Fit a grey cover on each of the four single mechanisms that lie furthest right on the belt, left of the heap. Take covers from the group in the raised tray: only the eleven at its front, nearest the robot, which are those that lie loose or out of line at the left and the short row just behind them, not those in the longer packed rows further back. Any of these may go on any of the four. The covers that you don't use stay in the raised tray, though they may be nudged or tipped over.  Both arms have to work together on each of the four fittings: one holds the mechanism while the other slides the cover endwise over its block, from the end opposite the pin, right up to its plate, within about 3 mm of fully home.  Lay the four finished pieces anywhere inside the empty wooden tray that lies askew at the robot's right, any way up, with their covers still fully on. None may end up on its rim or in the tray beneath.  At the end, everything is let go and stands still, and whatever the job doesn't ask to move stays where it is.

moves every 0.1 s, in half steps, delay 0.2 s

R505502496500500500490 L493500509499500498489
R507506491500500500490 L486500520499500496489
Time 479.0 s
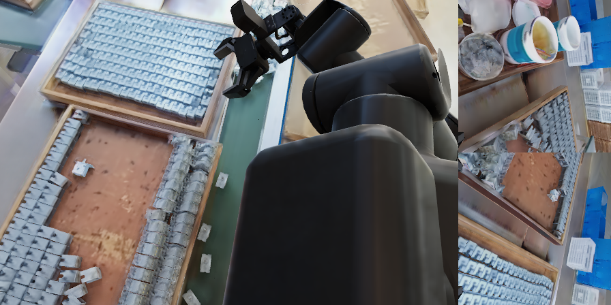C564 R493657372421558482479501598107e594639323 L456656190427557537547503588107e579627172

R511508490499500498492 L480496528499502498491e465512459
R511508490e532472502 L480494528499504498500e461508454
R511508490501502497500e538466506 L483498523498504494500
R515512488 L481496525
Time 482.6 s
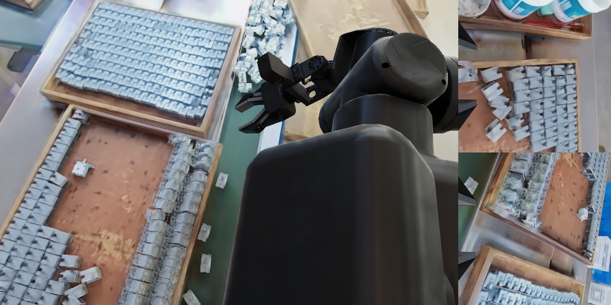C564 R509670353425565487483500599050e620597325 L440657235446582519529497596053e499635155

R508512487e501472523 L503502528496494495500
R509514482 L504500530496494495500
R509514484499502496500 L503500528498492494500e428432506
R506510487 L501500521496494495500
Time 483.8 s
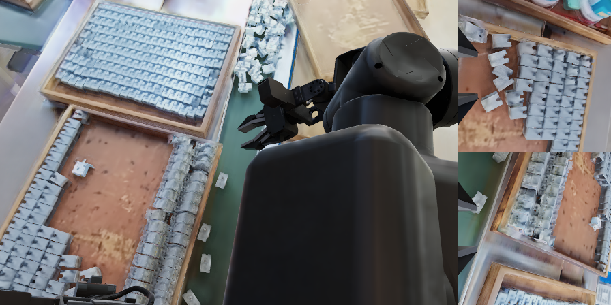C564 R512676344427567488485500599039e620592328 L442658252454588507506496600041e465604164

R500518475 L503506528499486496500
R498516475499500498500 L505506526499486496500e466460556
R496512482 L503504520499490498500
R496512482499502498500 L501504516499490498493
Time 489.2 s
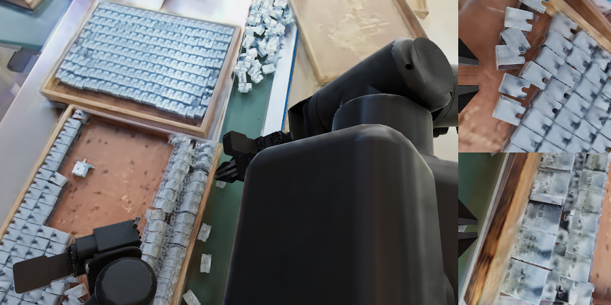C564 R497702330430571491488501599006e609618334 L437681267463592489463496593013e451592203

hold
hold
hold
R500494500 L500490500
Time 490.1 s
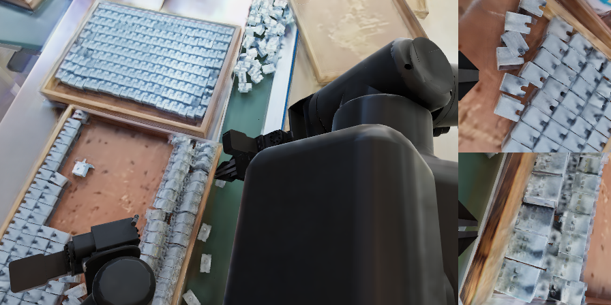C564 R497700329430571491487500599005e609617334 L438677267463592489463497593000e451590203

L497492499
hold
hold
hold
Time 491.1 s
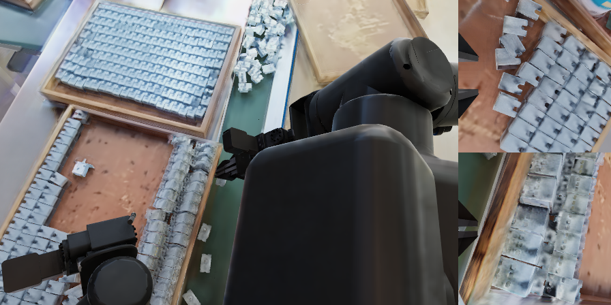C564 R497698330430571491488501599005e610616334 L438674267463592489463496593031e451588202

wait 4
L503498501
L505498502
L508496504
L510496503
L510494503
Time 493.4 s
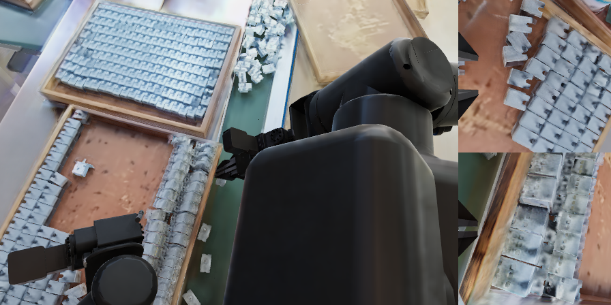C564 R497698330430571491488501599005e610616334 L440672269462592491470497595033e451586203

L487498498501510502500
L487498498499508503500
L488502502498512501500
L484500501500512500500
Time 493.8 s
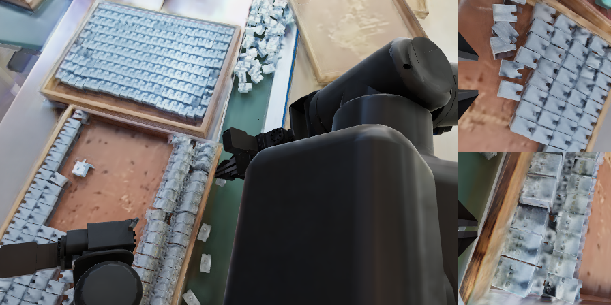C564 R497698330430571491488501599005e610616334 L437672269461592495480497598033e450584200

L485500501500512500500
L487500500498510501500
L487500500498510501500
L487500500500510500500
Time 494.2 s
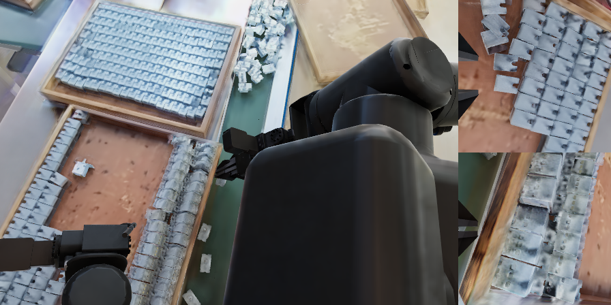C564 R497698330430571491488501599005e610616334 L435672270461592498489498599033e450582198

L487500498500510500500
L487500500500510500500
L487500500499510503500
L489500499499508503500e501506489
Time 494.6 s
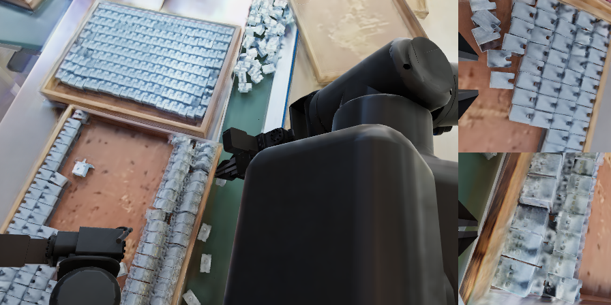C564 R497698330430571491488501599005e610616334 L433672271461592500497498600033e450580197

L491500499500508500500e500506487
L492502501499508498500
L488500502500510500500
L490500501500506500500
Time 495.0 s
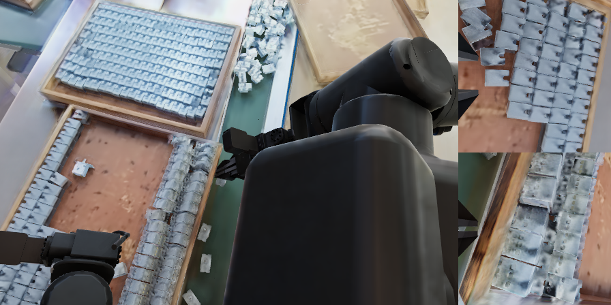C564 R497698330430571491488501599005e610616334 L431672271460592503504499600033e451580195

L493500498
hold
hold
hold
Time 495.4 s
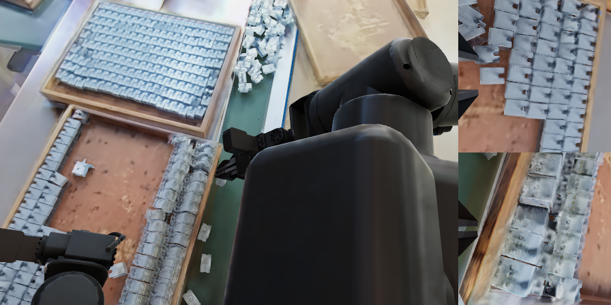C564 R497698330430571491488501599005e610616334 L430672271461592504507499600033e451579195

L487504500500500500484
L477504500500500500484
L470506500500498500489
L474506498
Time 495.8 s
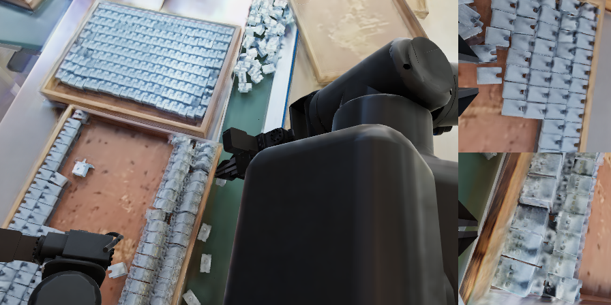C564 R497698330430571491488501599005e610616334 L428672271461592504507499600024e451579195

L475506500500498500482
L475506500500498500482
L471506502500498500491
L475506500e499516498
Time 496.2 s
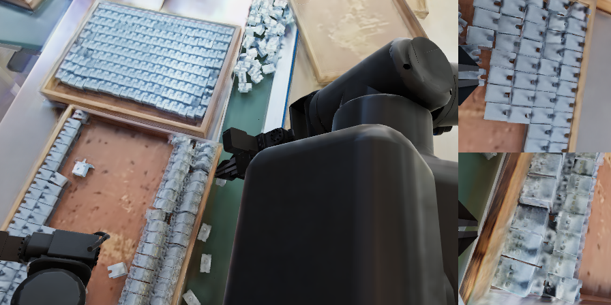C564 R497698330430571491488501599005e610616334 L423673271460592504506499600005e451580195

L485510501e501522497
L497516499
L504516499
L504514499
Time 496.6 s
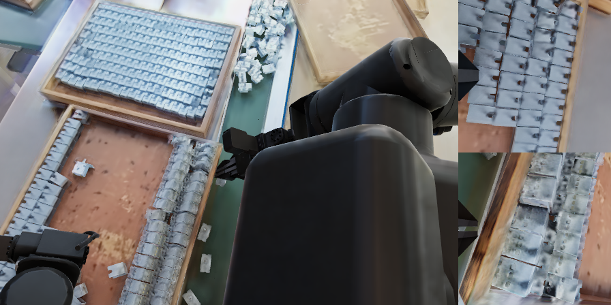C564 R497698330430571491488501599005e610616334 L419674271460592503505499600000e451582196

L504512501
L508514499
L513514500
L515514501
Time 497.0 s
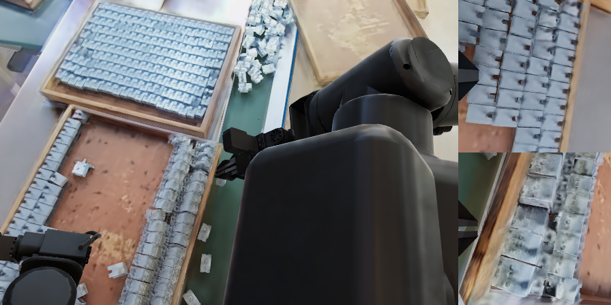C564 R497698330430571491488501599005e610616334 L419675272460591504505498600000e451583196

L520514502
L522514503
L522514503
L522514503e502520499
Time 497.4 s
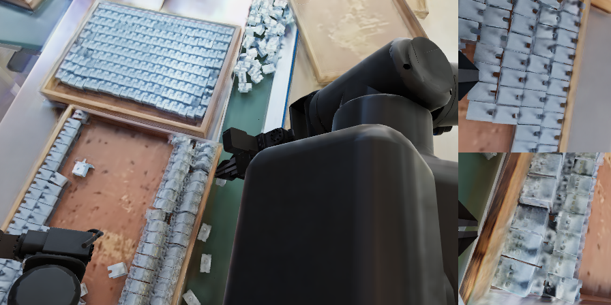C564 R497698330430571491488501599005e610616334 L419675273459591504505498600000e451584197

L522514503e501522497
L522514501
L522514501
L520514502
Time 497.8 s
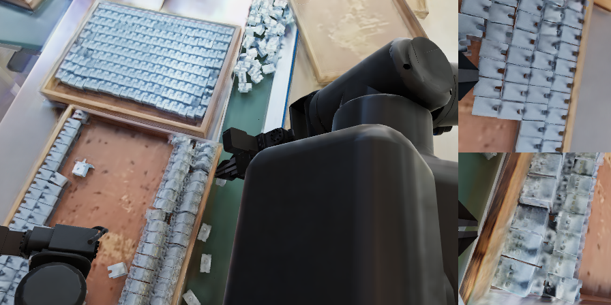C564 R497698330430571491488501599005e610616334 L421675274459591504505498600000e451585197

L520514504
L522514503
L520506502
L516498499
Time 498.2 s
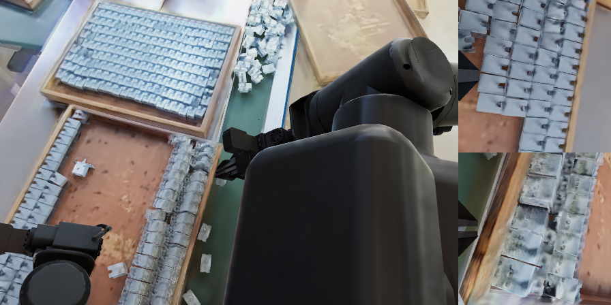C564 R497698330430571491488501599005e610616334 L422675275459591504505498600000e451586197

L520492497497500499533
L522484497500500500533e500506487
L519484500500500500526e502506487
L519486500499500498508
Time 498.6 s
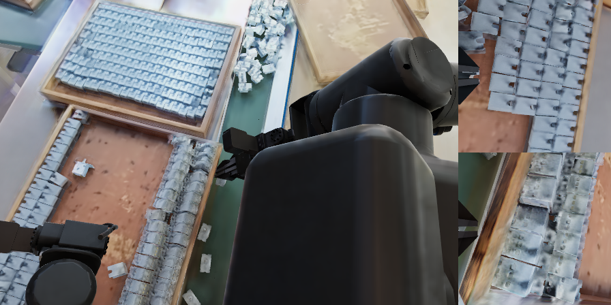C564 R497698330430571491488501599005e610616334 L426674275460592503505499600016e451586197

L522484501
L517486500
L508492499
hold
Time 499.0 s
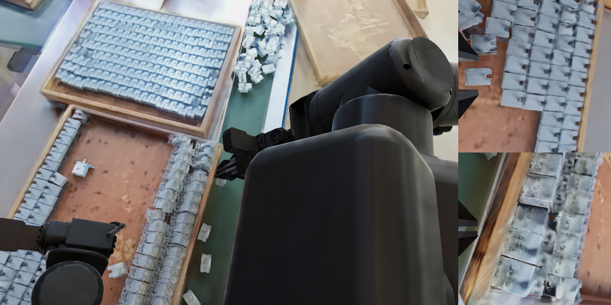C564 R497698330430571491488501599005e610616334 L430671275460592503506500600033e451586196

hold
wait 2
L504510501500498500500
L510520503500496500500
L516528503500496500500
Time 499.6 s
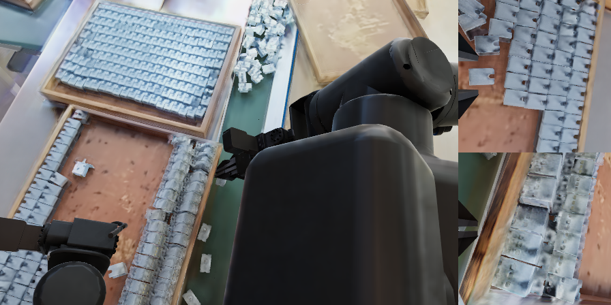C564 R497698330430571491488501599005e610616334 L430671275460592503505499600033e451586196

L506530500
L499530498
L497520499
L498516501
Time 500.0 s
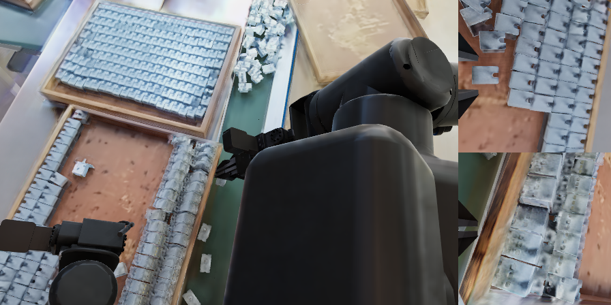C564 R497698330430571491488501599005e610616334 L431675275460592502503499600033e451589197

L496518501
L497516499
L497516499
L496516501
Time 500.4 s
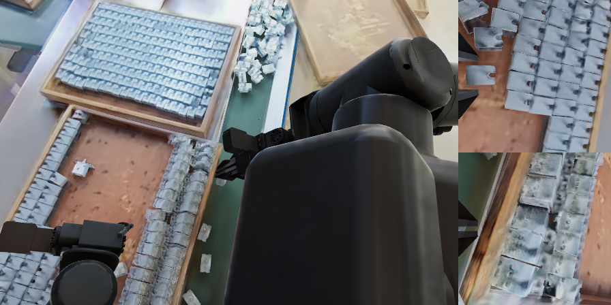C564 R497698330430571491488501599005e610616334 L430678275460592502502499600033e451590198

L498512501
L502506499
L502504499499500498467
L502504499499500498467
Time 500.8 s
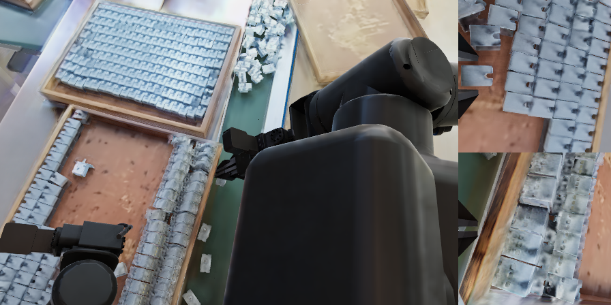C564 R497698330430571491488501599005e610616334 L430680275460592502502499600033e451591198

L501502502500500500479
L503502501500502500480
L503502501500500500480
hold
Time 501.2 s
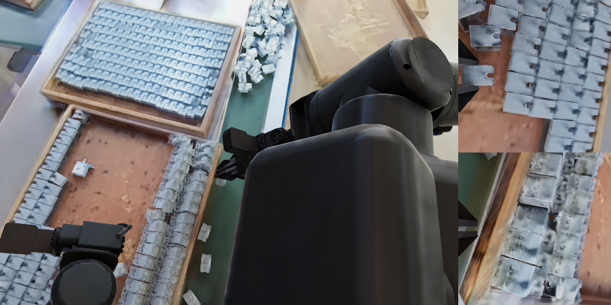C564 R497698330430571491488501599005e610616334 L430680275460592502502499600021e451591198

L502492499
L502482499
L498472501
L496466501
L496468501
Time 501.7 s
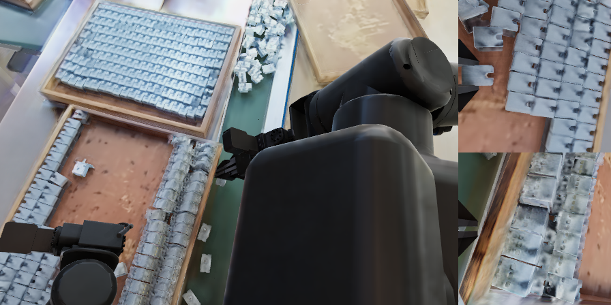C564 R497698330430571491488501599005e610616334 L430678275461592502502499600021e451590198

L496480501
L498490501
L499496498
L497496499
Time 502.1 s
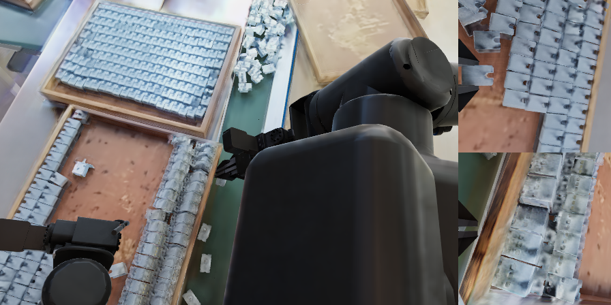C564 R497698330430571491488501599005e610616334 L430674275460592502502499600021e451588197

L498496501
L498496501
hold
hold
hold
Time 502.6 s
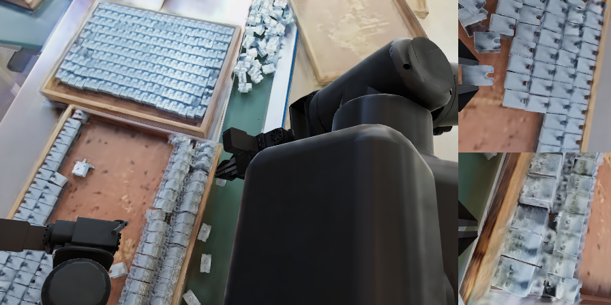C564 R497698330430571491488501599005e610616334 L430674275460592502502499600021e451588197

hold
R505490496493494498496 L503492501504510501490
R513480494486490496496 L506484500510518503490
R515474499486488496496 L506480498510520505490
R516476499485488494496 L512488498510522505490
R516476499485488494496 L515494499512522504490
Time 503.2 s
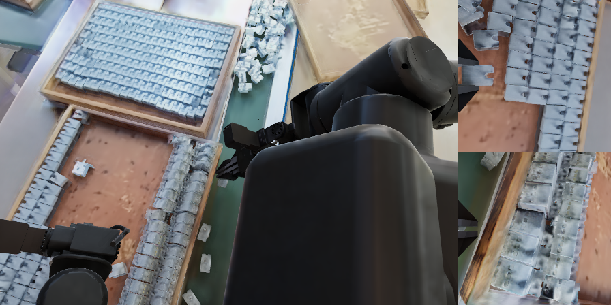C564 R499696328432571483483508598005e611614336 L431671276460591509511495599021e451586193

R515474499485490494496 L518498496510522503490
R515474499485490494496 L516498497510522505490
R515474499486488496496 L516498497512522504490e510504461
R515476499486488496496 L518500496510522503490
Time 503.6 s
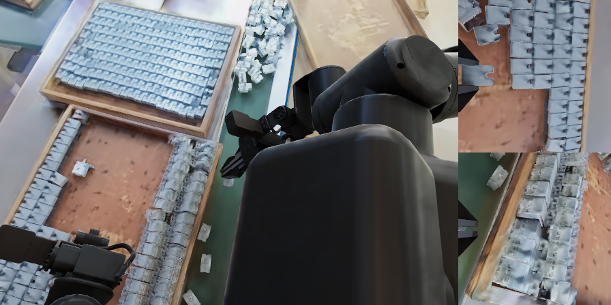C564 R502691327437571469476520595005e611610340 L433669276459588523527487595021e452584186

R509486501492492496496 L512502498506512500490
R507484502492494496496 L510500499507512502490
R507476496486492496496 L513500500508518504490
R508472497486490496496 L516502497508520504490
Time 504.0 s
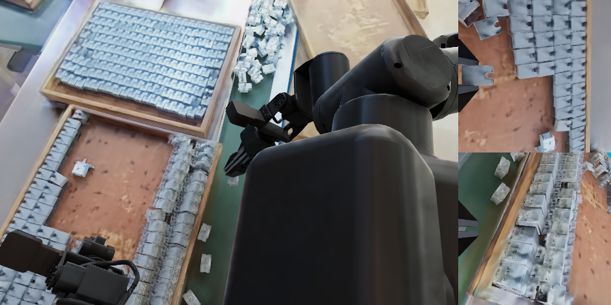C564 R504687327441569459470529591005e611607343 L436669276461585534539482590021e453584180

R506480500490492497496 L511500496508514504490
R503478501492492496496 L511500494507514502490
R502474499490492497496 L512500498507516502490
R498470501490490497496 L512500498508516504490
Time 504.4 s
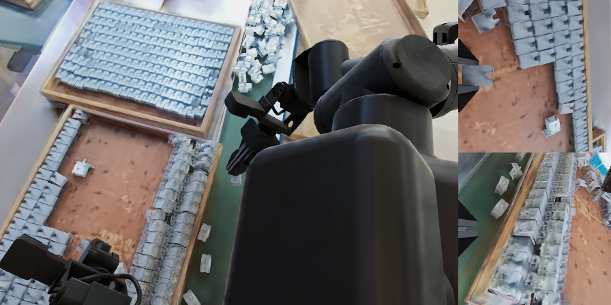C564 R506682326445566449466538586005e610605346 L438668276463582544550478584021e455584176

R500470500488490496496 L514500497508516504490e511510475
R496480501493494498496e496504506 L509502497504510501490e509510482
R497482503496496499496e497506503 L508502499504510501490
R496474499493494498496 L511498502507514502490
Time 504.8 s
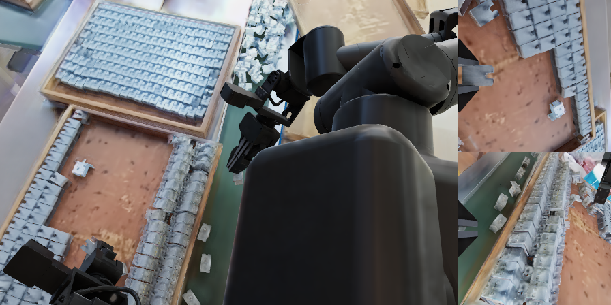C564 R506677325450563441463546581005e608604349 L440668276466579552559475577021e456584172

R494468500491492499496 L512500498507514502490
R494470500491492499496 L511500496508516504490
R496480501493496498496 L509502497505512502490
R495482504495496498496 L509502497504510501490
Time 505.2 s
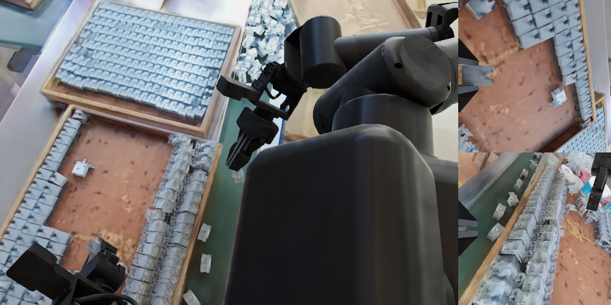C564 R506672325453561436460551577005e607604351 L442667276470576558566472570021e458584169

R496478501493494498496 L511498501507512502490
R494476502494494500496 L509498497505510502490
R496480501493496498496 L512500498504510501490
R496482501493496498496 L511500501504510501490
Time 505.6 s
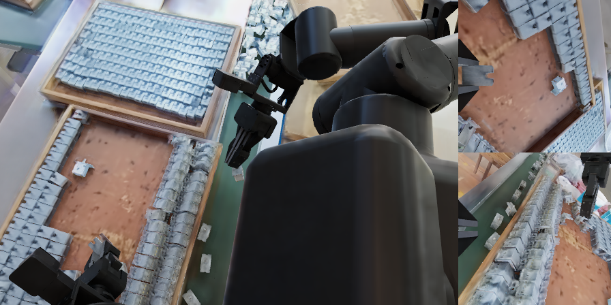C564 R505667324457557430458556572005e605604354 L444667276474572565573470562021e459584166

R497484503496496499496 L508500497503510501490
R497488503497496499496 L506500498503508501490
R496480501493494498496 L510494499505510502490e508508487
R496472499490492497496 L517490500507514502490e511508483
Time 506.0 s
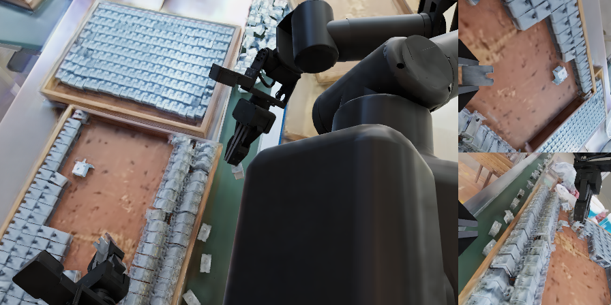C564 R505664324460555427457559568005e603603356 L446666276479570569577469555021e460584164

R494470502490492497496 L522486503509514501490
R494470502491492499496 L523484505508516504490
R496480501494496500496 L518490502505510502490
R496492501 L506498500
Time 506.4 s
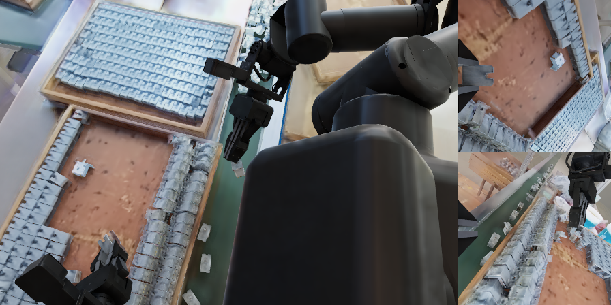C564 R504658324465550421455565561005e601603360 L450664276484565574583468546021e461585162

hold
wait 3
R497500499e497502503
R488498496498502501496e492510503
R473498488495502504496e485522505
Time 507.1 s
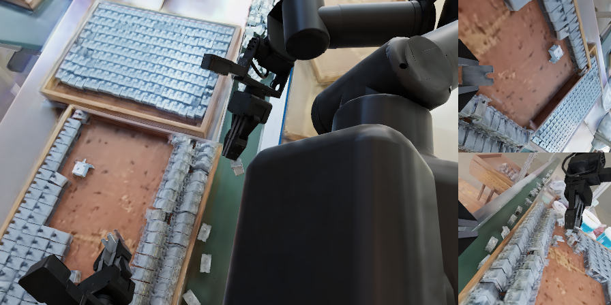C564 R504657324466549420454566560005e599603361 L451663276486564575584468543021e462584161

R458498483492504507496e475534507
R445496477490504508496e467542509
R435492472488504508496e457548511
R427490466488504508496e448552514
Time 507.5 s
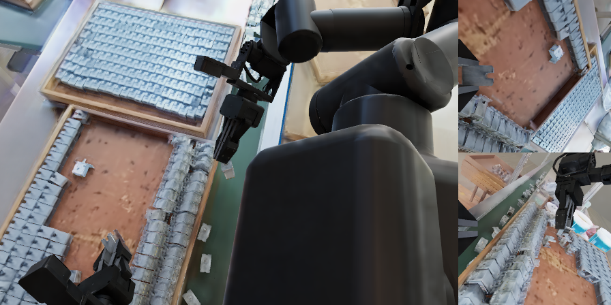C564 R498656322462544419454567558005e596608362 L451663276486564575584468543021e462585161

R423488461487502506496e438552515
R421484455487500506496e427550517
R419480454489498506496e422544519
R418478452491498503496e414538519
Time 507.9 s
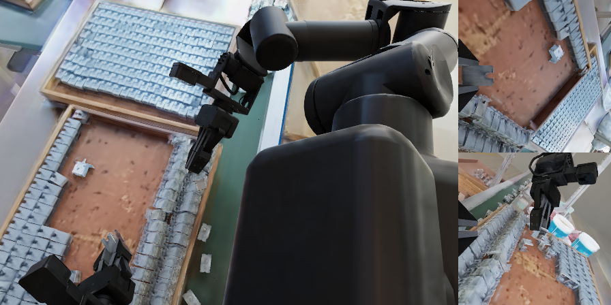C564 R483655314458535416453570553005e585618365 L451663276486564575584468543021e462585161

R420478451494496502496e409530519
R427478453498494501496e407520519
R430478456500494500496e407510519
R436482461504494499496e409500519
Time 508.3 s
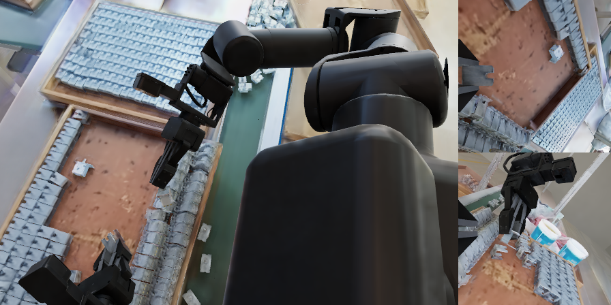C564 R468651305459530414451573548005e569624368 L451663276486564575584468543021e462585161

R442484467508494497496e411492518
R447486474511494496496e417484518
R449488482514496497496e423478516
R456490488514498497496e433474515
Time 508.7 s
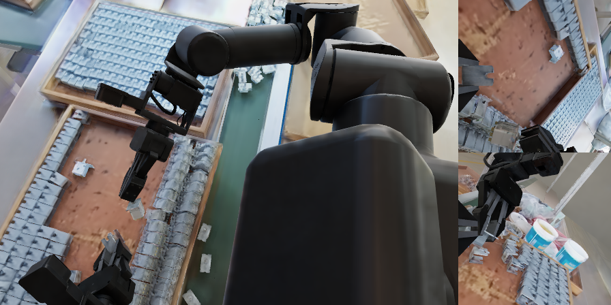C564 R456648297463534413451573549005e551624372 L451663276486564575584468543021e462585161

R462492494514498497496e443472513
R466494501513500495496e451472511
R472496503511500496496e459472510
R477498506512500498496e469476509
